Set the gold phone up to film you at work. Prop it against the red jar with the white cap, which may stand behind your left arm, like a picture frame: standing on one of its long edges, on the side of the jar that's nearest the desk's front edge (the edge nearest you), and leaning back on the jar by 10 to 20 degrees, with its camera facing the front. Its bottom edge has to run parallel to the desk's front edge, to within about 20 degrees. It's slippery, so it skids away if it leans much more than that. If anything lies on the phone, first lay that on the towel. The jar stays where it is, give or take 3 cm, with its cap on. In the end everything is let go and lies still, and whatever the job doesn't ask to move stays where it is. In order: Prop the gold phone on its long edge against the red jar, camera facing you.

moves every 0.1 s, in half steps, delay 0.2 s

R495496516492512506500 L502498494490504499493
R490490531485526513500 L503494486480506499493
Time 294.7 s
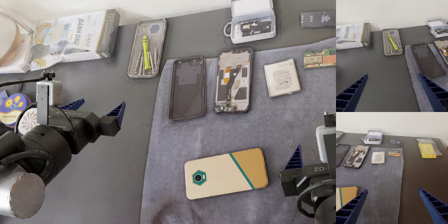C557 R511653303499556583600497503104e507614182 L404654340522555580597499474103e379622221

R484476543487530517500 L501484490480506499490
R484480543487530517500e487528591 L505486490480508497492e437484551
R484480543487528517500e515522595 L503486490480508499489e437480553
R482484541487526515500 L503488488478510501493
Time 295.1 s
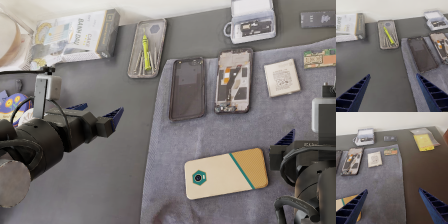C557 R510652309508565576599506484104e498619195 L405653337526566570596493471093e375622227

R482484541485528515500 L507488490478508499490
R480486539485528515500e514500607 L501490490480506499493
R480488537485526515500e515492601 L503490488478508497489
R489494521490514507500e517492559 L498494496488504499492e492490530
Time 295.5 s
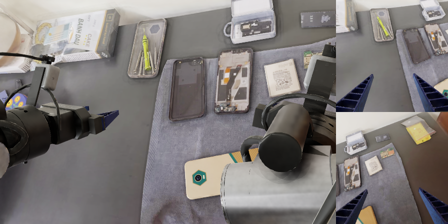C557 R507649316516575565591515461104e499622215 L406651333530577557593488467080e367618238

R489494519492516508500 L498492498488504501500
R491500511492512506500e510492538 L502498494490502501493e495492522
R481498515490516509500e509488550 L502492498488502499493
R490502505492512504500e512490533 L502498494490504499500e499492520
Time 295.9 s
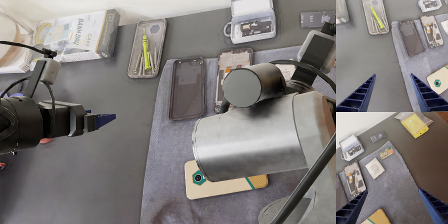C557 R504648321518581556583518448104e501621229 L406650331533582546592483465070e365616245

R481500511492514508500 L500492496488504501500
R488504505492512506500e506488532 L500498492490504501493e499492520
R476504507490516509500e502486540 L500492496488504499493
R488506501490512505500e507488528 L502498494490502499500e499492518
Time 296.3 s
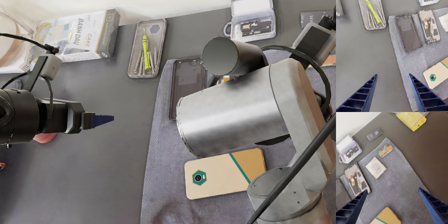C557 R501648322519585549576519438104e502618237 L407649329535586538591480464063e365614250

R490500505e517492515 L500496504e500496508
Re524496505 Le500500500
Re524496503 Le500500500
R484504499494512506500 L500496494490504499500
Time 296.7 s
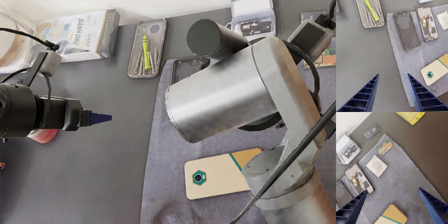C557 R499649323519588544571518432104e504616242 L407649329536587534590477463059e365613253

R484504501494512506495 L500496494490504499493
R490502501496504504495 L498496502498500500493
R504502500
Re510500501 Le492496502
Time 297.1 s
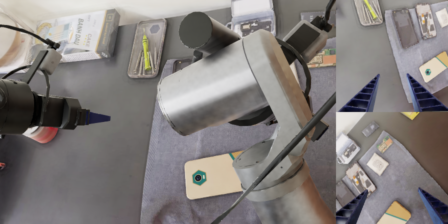C557 R497649323519589541567519428101e502616244 L407648328537588529589475463054e365612255

Re518500501 Le492496502
hold
hold
hold
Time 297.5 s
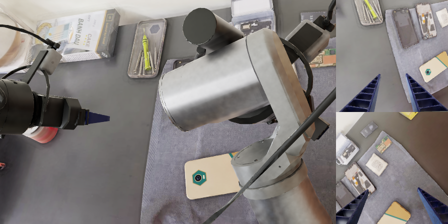C557 R497649323519589540567519428099e500616244 L407648328537588529590475463052e364612255

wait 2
R496500500e500500500
R484500503500500504500e502498504
R468502506500502508500e506496508
R458504508501504510500e509494512
R446508509501504514500e509492514
R438510505499506516500e511492515
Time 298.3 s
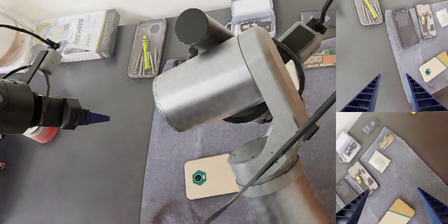C557 R492650323516590540565521427099e501615245 L407648328537588529590475463052e364612255

R434514499495508516500e511488519
R432516494493508516500e511486521
R435520485491512516500e513486521
R439524479489514515500e515484523
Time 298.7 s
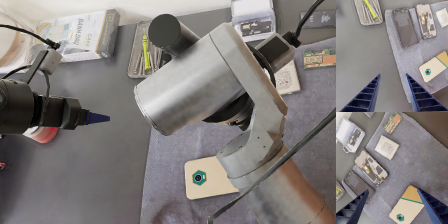C557 R478652324506593537557527422099e503613249 L407648328537588529590475463052e364612255

R445528473485516513500e513482523
R452528468483520511500e511482525
R462528466480522509500e513482523
R472530463480522507500e513482521
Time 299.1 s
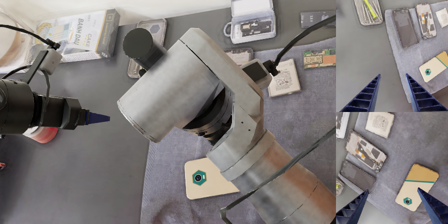C557 R465658318499596526543524413099e506610253 L407648328537588529590475463052e364612255

R482528463480524503500e513484519
R488526463482524501500e511484517
R492522468484522501500e511484515
R499520472486520499500e509486514
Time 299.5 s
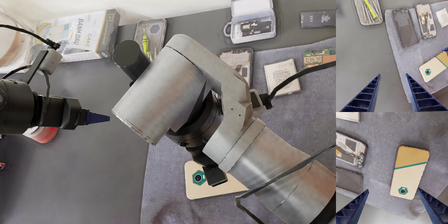C557 R460664309498599512524512404099e509606258 L407648328537588529590475463052e364612255

R501514478488518499500e507488512
R501510484492512498500e504492508
R502506494496506498500e502496504
Re500498502
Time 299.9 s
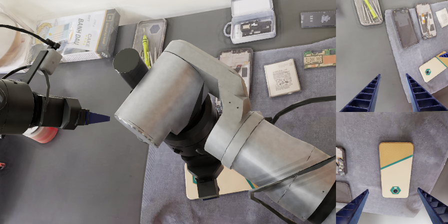C557 R459668303499600501510501400099e511604260 L407648328537588529590475463052e364612255

hold
hold
hold
hold
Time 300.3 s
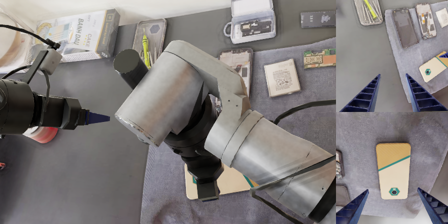C557 R460668303500600500508500400099e511603261 L407648328537588529590475463052e364611255

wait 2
R502518498500500500495
R504536498500502500495
R508546494 Le474486503
R506546494e514494503 Le466480504
R504538494e516488509 L496504500
R510526499
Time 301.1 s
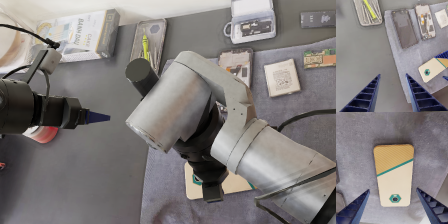C557 R460675303499600500507500400095e511604259 L407648328537588529590475463052e361610255

R502518498
R502512498 Le474482505
R500506498500498500460 Le474482505
R500502498500498500460
